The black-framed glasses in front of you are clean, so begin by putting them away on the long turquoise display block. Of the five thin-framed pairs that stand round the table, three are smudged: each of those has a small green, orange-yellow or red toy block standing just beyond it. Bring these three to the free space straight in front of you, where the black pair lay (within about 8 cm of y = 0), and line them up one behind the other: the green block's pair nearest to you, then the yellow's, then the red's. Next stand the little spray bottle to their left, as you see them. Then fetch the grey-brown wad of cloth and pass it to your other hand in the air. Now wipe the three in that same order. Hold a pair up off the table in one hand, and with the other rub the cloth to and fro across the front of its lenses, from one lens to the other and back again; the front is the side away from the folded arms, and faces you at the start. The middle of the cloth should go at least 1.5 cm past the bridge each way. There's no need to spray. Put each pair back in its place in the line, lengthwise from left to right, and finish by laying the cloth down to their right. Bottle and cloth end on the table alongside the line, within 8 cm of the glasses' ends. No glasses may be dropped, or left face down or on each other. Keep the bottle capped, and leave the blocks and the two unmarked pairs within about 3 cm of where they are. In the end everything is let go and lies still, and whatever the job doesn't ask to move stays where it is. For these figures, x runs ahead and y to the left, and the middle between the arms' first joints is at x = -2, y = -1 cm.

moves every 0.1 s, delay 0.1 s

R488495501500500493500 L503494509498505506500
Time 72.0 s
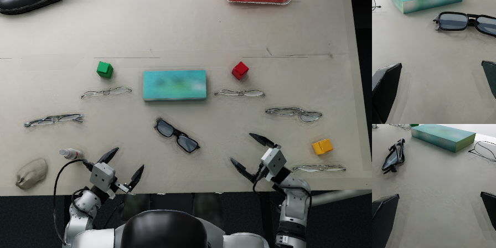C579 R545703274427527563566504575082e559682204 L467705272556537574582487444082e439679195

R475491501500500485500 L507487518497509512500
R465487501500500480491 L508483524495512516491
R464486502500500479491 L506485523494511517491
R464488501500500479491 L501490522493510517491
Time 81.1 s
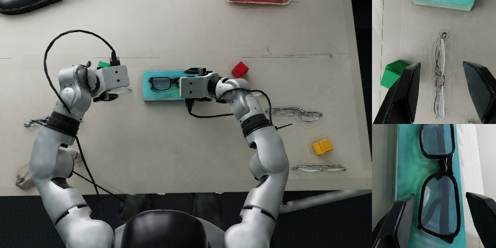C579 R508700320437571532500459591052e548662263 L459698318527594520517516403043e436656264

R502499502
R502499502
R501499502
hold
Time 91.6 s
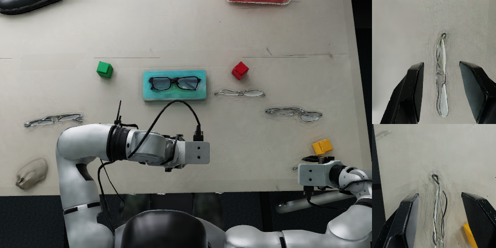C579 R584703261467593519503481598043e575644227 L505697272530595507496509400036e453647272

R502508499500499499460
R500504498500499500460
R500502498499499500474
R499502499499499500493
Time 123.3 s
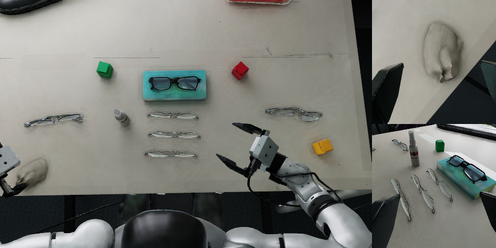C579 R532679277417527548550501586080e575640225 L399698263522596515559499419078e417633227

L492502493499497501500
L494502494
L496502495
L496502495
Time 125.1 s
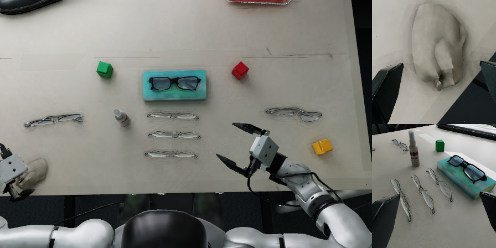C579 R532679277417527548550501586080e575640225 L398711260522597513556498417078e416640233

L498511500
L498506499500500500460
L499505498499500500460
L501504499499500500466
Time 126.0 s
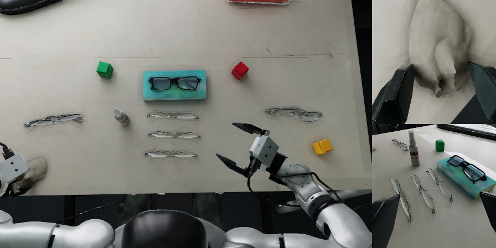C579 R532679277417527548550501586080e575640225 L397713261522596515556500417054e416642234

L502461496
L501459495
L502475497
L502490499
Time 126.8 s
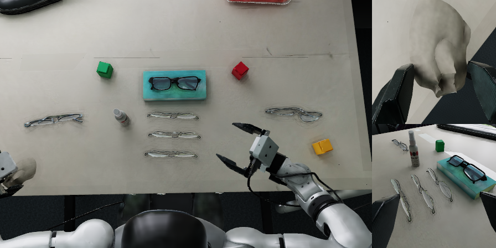C579 R532679277417527548550501586080e575640225 L397699261522597513556498417054e417634228

hold
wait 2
L514497503501504500490
L528495507501509499490
L539495509500513499490
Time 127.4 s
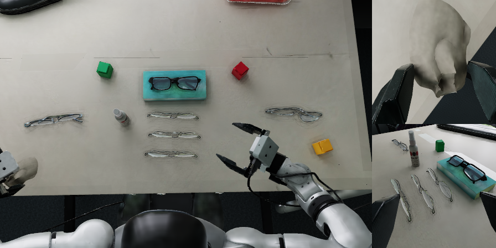C579 R532679277417527548550501586080e575640225 L401698261523597513553499415054e417633226

L529498507499510499490
L529497507500510500490
L533496510500511499490
L540494511501513499490
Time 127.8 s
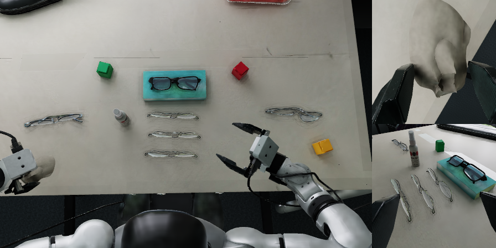C579 R532679277417527548550501586080e575640225 L413696263525596509542498409054e418631223

L529496509500509499490
L529495508500509499490
L533495510501511499490
L542494511501514499490
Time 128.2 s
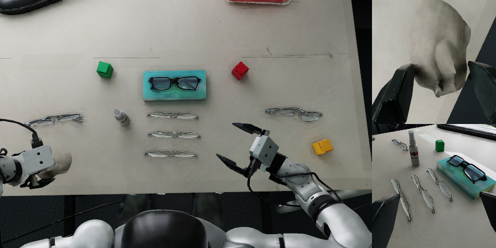C579 R532679277417527548550501586080e575640225 L422695266527596507533498406054e419630223

L530496508500511499490
L530496508500511499490
L534495509501512499490
L542494511501514499490
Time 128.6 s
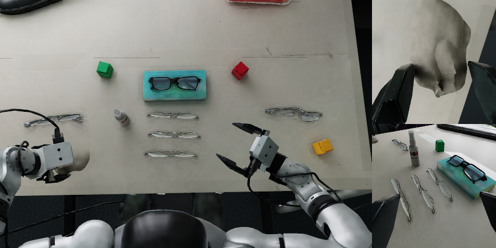C579 R532679277417527548550501586080e575640225 L433693268529596503521497402054e418630224

L530495508501510499490
L529495507500510499490
L534494508500511499490
L542493510501514498490
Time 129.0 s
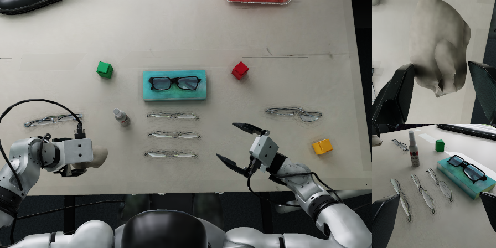C579 R532679277417527548550501586080e575640225 L444692271530595500508497400054e418632229

L529494507501509499490
L529494507501509499490
L534494510500511499490
L542492512500515498490
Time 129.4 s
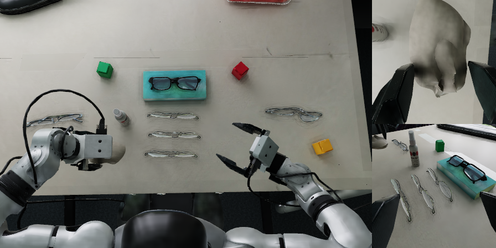C579 R532679277417527548550501586080e575640225 L456690273531595496496497400054e419635237

R489498504 L538492517501514498490
R479497508 L535491522502513498490e515517538
R471496510 L532492525502512499490e518516536
R470497509 L529490531503512498490
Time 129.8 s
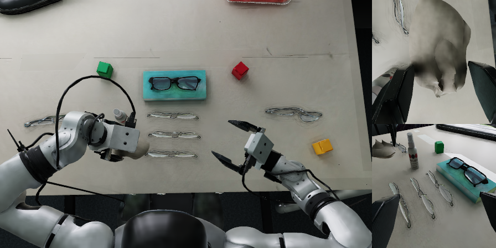C579 R528678279417527549551501586080e575641226 L470689277532594488477495403054e424640251

R470497509 L525489535504512498490
R470496510 L525490536503513498490
R471496510 L523491536503514499490
R471496510 L523492537502514499490
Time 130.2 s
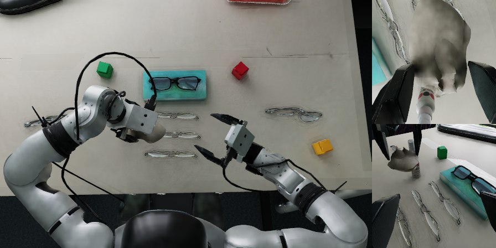C579 R518677283417527548551502586080e575646230 L480687288532593484463496407054e433643262

R471496509 L522491538503513499490
R481496506 L514493526503509499490e529493514
R480500508 L505494514503504499490e513489505
R476503513 L502496503
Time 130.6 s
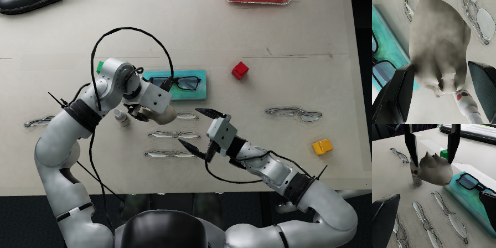C579 R510677286417528548550502586080e574652236 L486686298530593481452498413054e444644269

R472504514 L504496500
R478507513 L505494501
R481505511 L506494501
R488501507 L505495500
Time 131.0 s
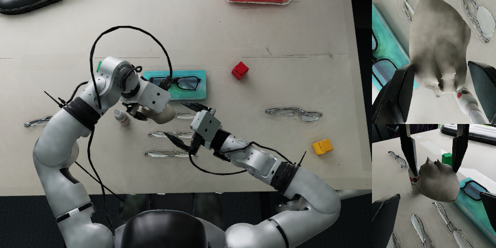C579 R501679291416528547550503587080e570658242 L486686299530593481451498413054e445642269

R490500506 L504497500e503490500
R490499505e493510506 L503498500e503489500
R488498505e492511507
R490495506503499501500 L498503500
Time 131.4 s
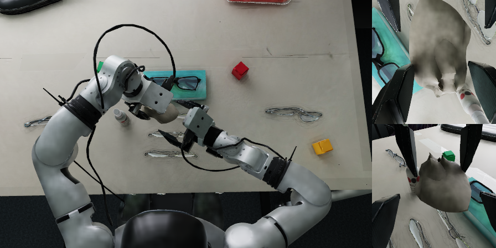C579 R498682292417529547550504586080e567662246 L487684299531593481449499414054e446640269

R490494506503500501500
R490494506503499501500
R490494505503499501500
R492495504503499501500
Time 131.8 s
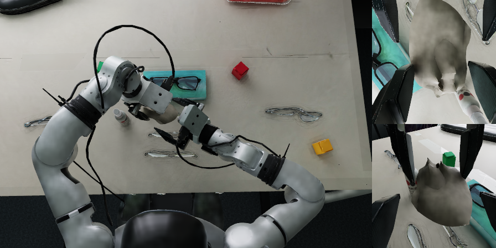C579 R496682294417529548551503586080e566664247 L487685299531593481450498413054e446639269

R494495502503499501460 Le502492500
R495494501503499500460 Le502493500
R495493500503499501471
R495493499502499501484 L499502499
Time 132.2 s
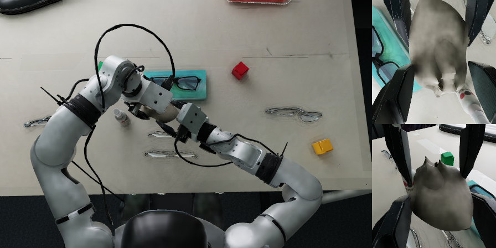C579 R495683295417529548551503586053e565664248 L487684299531593481450499414054e446638269

R495492499502498501484
R495493499502498501484
R496493499
R497494499
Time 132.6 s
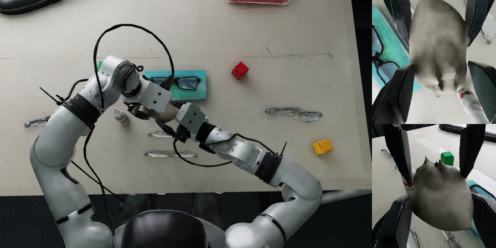C579 R495683295418530548551502586053e565664248 L487684299531593482450500413054e446638269

R497494500
R497494500
R498494500
R498495500
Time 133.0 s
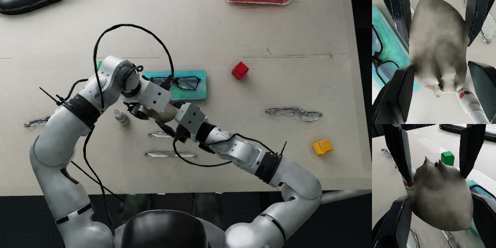C579 R495683295418530548551502586053e565664248 L487684299531593481450499413054e446638269

R498495500
R498496500
R498496500
R499497500
R499497500
R499498500 L501501500500500500526
R499498500 L501502500500500501526
L501501500500501500518
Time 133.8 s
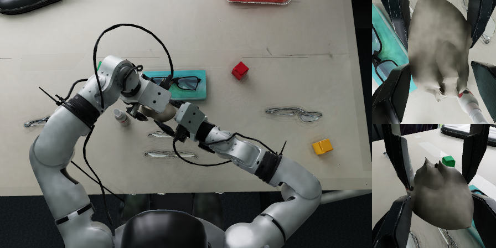C579 R492677295414522546547500588052e564664249 L487685299531593481450499413076e446638269

R508518502496504495490
R508517502496504495490
R506512501497502497490
R503506501
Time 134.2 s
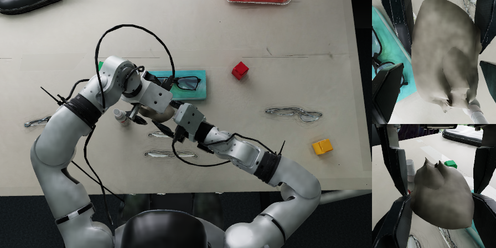C579 R493680295416527547549501587052e565664248 L487685299531593481450499413078e446638269

R514503495 L498497501
R524501488 L496494502
R531498486501504501490 L495492503
R531492489503506503490 L494490503
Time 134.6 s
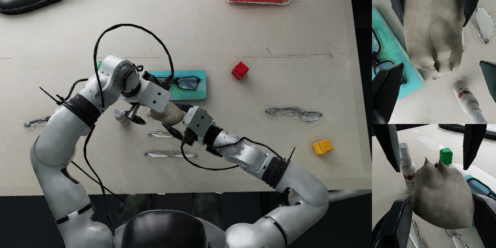C579 R502683292419530549552502585052e569662242 L486684299530593480450498413078e445637269

R534493495505511504490 L496495496503496500495
R536494501505515504490 L498500489504493500495
R525493503505512504490 L500502487503495500500
R525493504505513504490 L503510479503493500489
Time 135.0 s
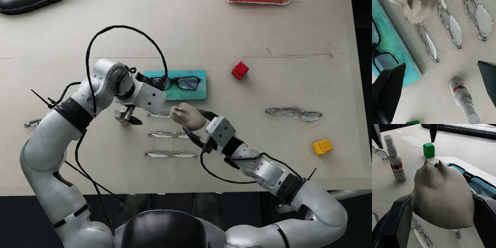C579 R514684290427527563565501576052e574657234 L484683297531594485455501411074e441635266

R529495504504515503490 L503515472505488500489e481490485
R529497503504514502490 L503516470505488500494e483491485
R528496503504514503490 L503519466504488501488
R529497503504514503490 L502520467504488501488
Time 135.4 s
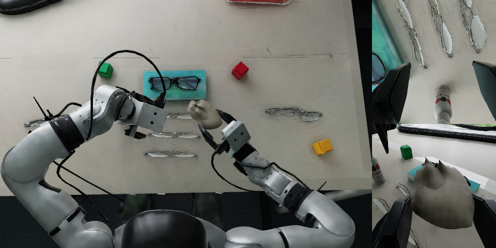C579 R523684290437524574576501565052e575655230 L484687290534594496467508406060e435633262

R530498504504514502490 L500518468504488501494
R519497503503508501490 L500513479503493501500
R516498502502507501490 L500509483503494500489
R515499502502507501490 L501509485503494500489
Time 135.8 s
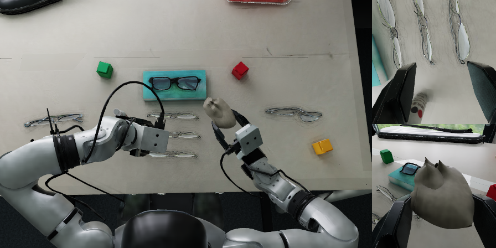C579 R531684290448520583585500553052e576654227 L484692281533594506480513403047e432634260

R516500502501508501490 L500509483502494500494
R514499501502506501490 L500508485501495501500
R511500500501505500490e501501494 L500506487501496500500
R510500500501504500490 L500506489501497501500
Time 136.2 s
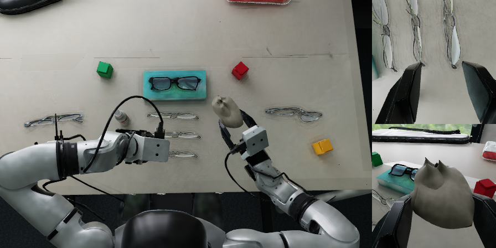C579 R536684290455519587589501546052e576654226 L484695276532594511487516402041e432635260

R508498501501503500490 L501506490501498500500
R507499501501503500490 L500506490501497501500
R508500501501504501490 L500506490
R507500501501503501490 L500504491500499500500
